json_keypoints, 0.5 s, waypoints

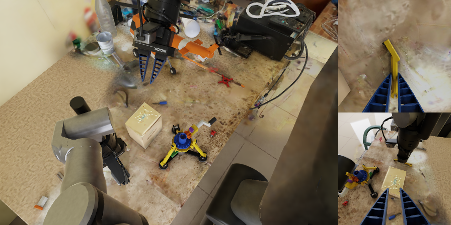R 424 -64 247, -18 68 -71, 97 26 0, 21. L 431 161 16, -3 1 -100, 25 97 0, 11. Camera 156 215 733, 27 -40 -88, -82 -57 0
{"right": {"points": [445.4, -146.0, 331.2, 403.9, -69.1, 246.6, 443.2, -58.6, 246.6]}, "left": {"points": [435.0, 160.6, 136.2, 434.7, 176.2, 16.3, 427.1, 146.4, 16.3]}}

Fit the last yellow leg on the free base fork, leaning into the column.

{"right": {"points": [445.3, -145.9, 331.1, 403.4, -69.1, 246.4, 443.4, -58.4, 246.5]}, "left": {"points": [406.7, 161.3, 185.3, 442.8, 167.0, 70.6, 431.6, 150.7, 68.0]}}
